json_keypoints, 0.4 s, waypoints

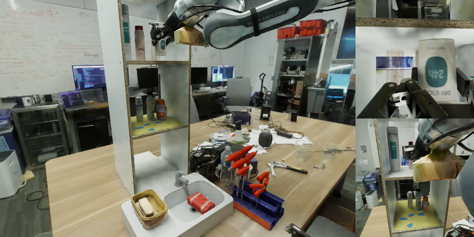R 746 49 680, 89 5 -44, -5 100 1, 47. Camera 73 432 596, 79 -55 -28, -57 -82 0
{"arm": {"points": [638.8, 43.5, 733.4, 747.9, 15.8, 679.8, 744.4, 83.1, 680.3]}}

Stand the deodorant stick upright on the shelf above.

{"arm": {"points": [752.3, 57.6, 715.3, 861.6, 50.6, 664.4, 860.0, 77.6, 664.6]}}
